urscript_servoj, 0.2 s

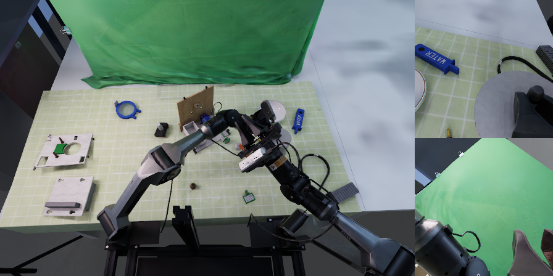R joints 40 46 -30 -1 -32 -55, 225 -106 386, 74 62 26, 24 -61 76, 21. L joints -53 137 -129 -48 42 49, 316 -268 173, 2 -87 -50, -98 -13 18, 12. Camera -136 -10 934, 49 0 -87, 1 -100 0
servoj([0.6963, 0.8005, -0.5298, -0.0127, -0.5549, -0.9615]) # right
rq_move(201) # right
servoj([-0.9193, 2.3881, -2.2472, -0.8325, 0.7354, 0.8563]) # left
rq_move(225) # left

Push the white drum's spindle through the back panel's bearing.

rq_move(200) # right
servoj([-0.8698, 2.3157, -2.2232, -0.8646, 0.7457, 0.7452]) # left
rq_move(255) # left
